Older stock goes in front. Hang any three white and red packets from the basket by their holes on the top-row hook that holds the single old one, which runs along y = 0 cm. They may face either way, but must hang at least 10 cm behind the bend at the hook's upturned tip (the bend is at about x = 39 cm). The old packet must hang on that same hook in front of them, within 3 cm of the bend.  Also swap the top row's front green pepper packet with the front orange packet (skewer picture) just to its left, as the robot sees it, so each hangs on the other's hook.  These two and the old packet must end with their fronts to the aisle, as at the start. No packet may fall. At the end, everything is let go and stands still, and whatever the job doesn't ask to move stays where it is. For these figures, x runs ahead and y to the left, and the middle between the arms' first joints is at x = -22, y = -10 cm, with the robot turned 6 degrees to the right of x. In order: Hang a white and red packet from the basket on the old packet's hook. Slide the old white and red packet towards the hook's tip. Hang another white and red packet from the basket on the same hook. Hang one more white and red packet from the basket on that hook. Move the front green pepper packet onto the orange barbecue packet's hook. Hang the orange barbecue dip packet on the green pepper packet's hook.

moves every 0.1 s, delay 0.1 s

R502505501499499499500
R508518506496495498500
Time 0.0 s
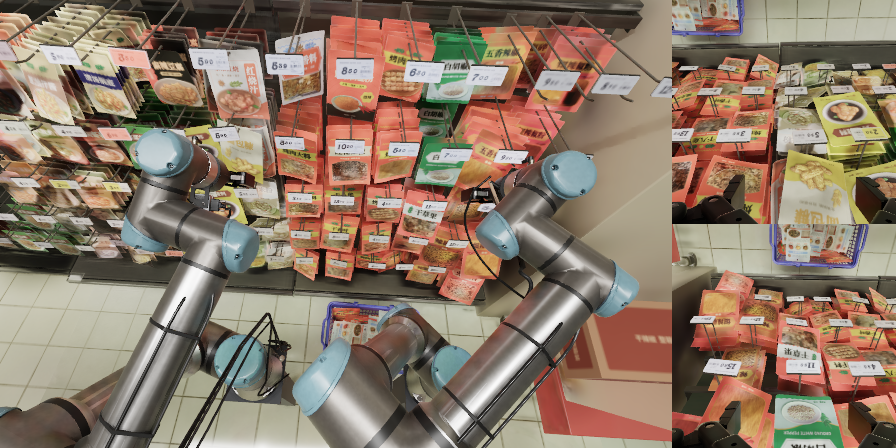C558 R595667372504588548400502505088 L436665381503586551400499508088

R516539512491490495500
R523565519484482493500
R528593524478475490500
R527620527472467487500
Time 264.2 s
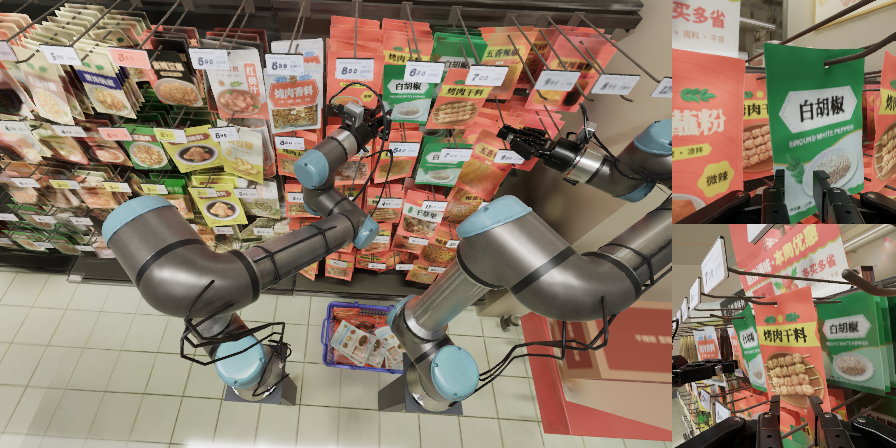C558 R608646413421505562561520576026 L534647431561511578579500438027

L490499481
L490498480
L490498481
L491498482
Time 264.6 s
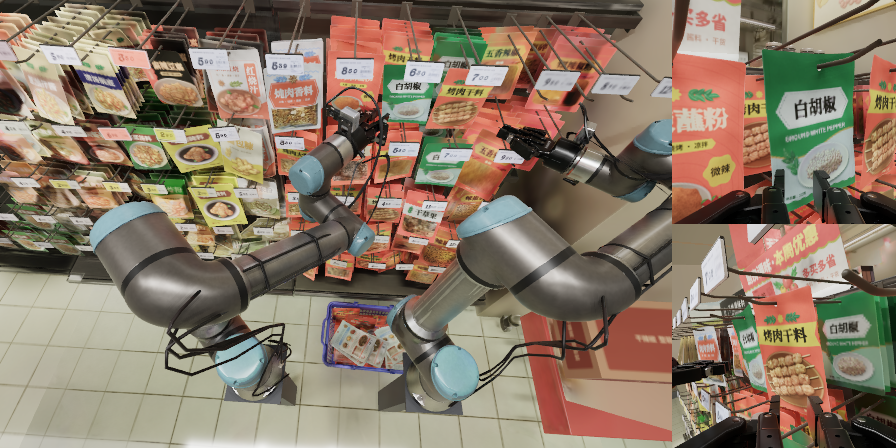C558 R608646413421505562561520576026 L532647427561511578579500438027

L491499483
L493499485
L493499487
L494499488
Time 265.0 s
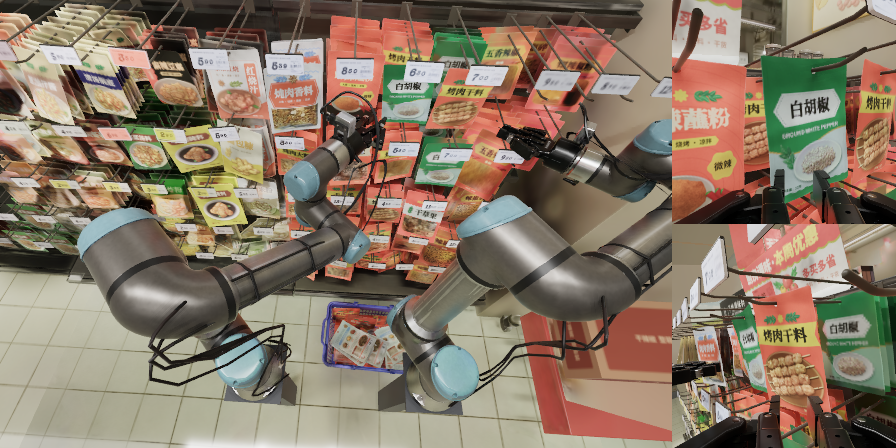C558 R608646413421505562561520576026 L530647423561510578579500438027

L494499489
L495500490
L495500491
L496500491
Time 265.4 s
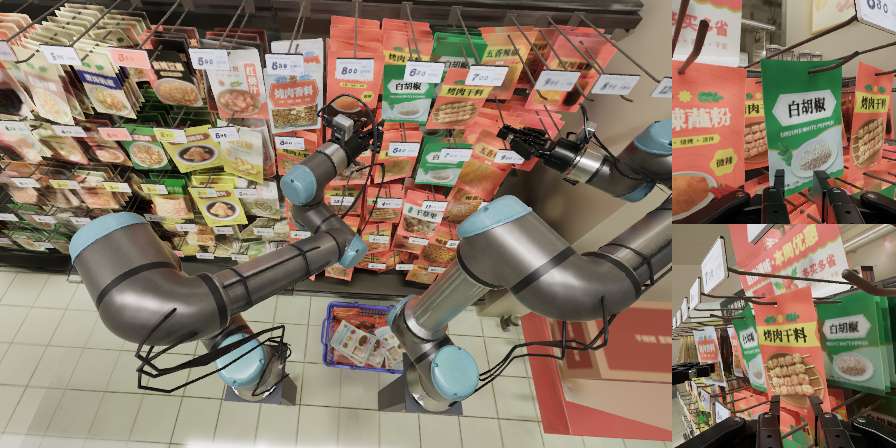C558 R608646413421505562561520576026 L529646420561510578579500438027

L496500492
L497500493
L497500494
L497500495
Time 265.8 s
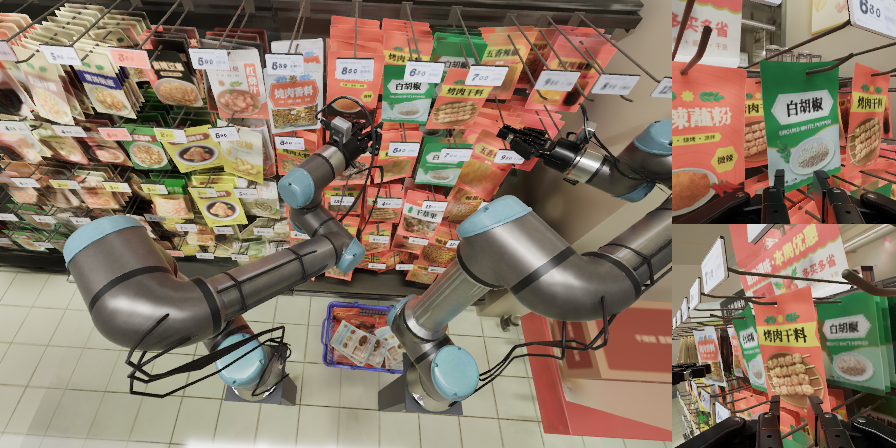C558 R608646413421505562561520576026 L528646418561510578579500438027

L498500495
L498500496
L498500496
L498500496
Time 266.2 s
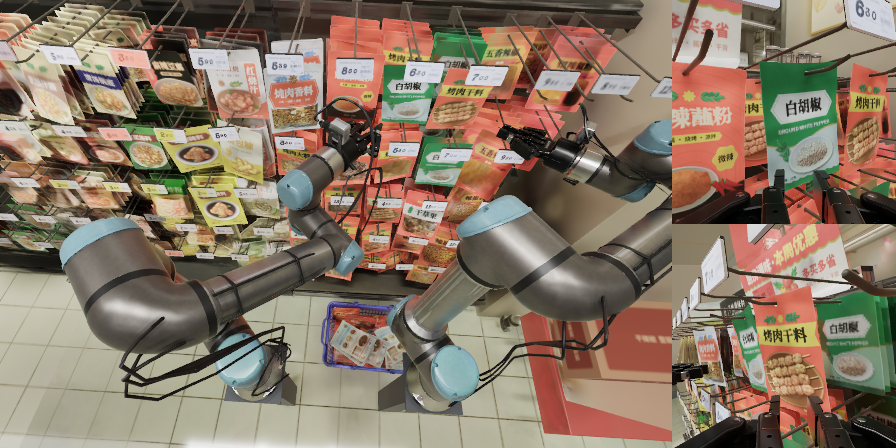C558 R608646413421505562561520576026 L527646417561510578579500438027

L498500496
L498500496
L498500496
L498500496
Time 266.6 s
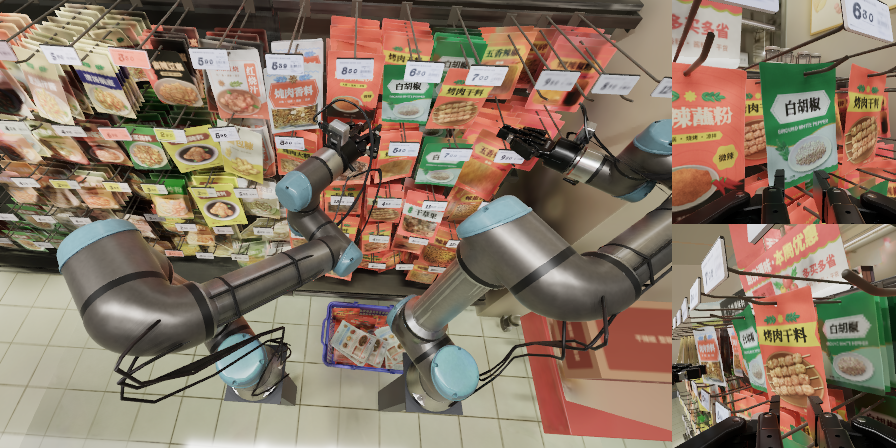C558 R608646413421505562561520576026 L527646416561510578579500438027

L498500497
L499500497
L499500497
L499500497
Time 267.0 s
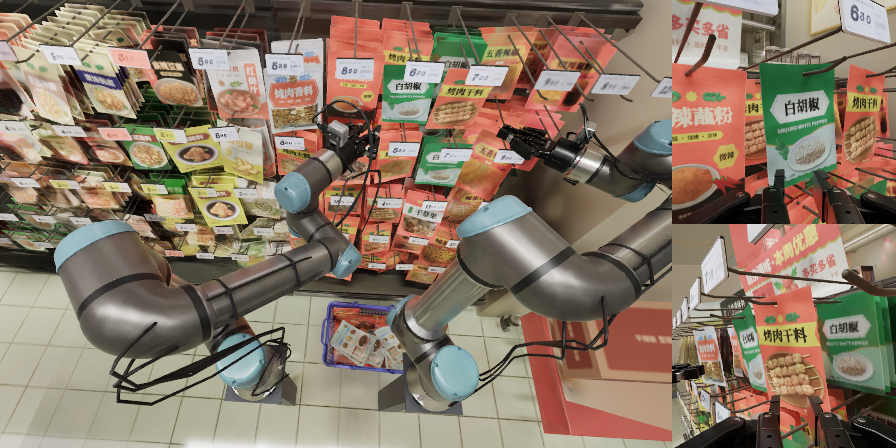C558 R608646413421505562561520576026 L526646415561510578579500438027

L499500498
hold
hold
hold
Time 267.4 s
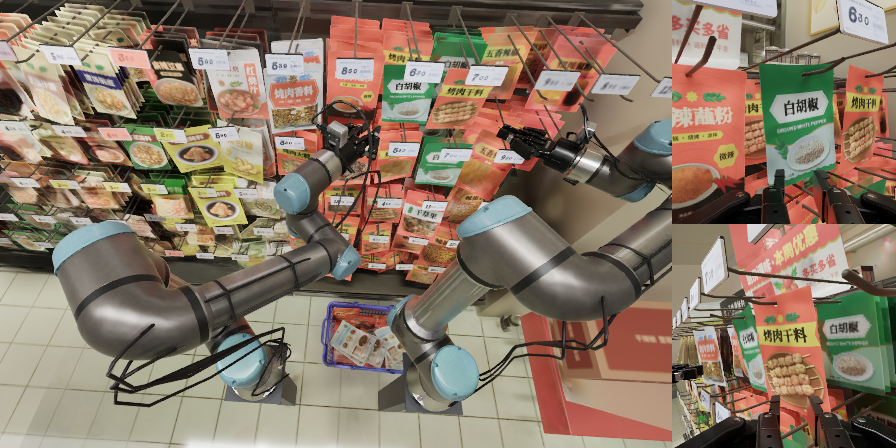C558 R608646413421505562561520576026 L526646414561510578579500438027

hold
hold
hold
hold
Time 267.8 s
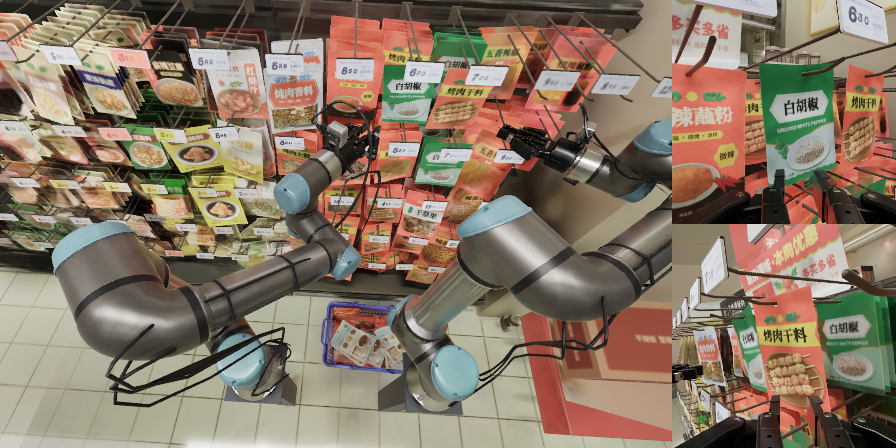C558 R608646413421505562561520576026 L526646414561511578579500438027

hold
hold
hold
hold
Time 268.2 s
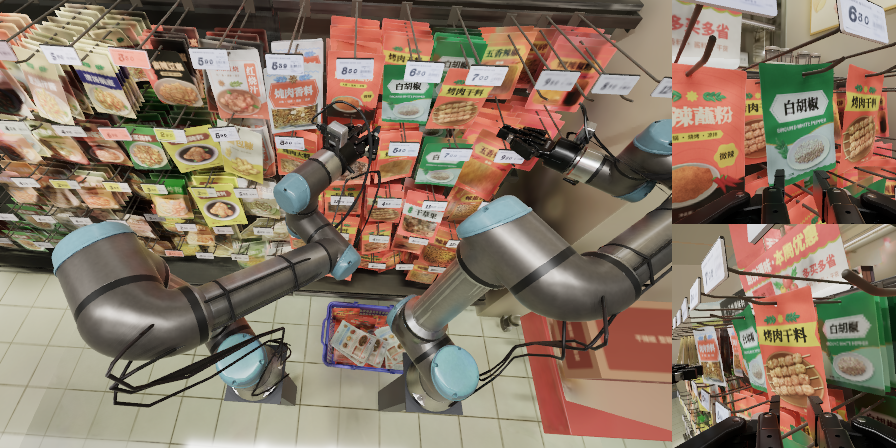C558 R608646413421505562561520576026 L526646414561511578579500438027

hold
hold
hold
hold
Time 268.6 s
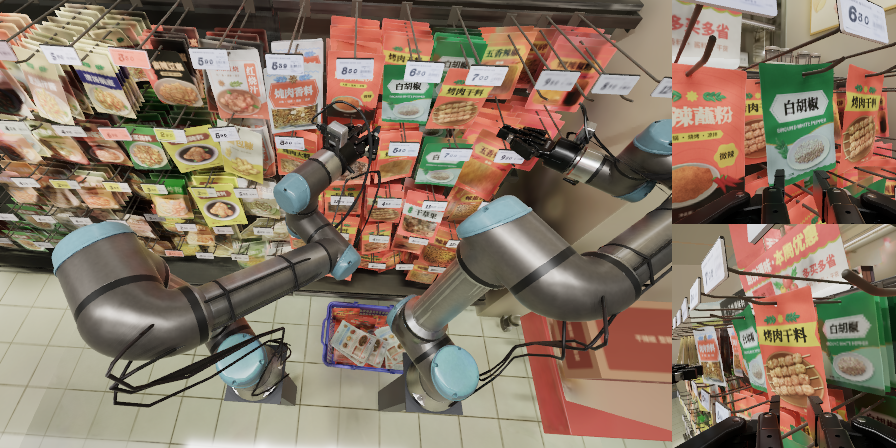C558 R608646413421505562561520576026 L526646414561511578579500438027

done
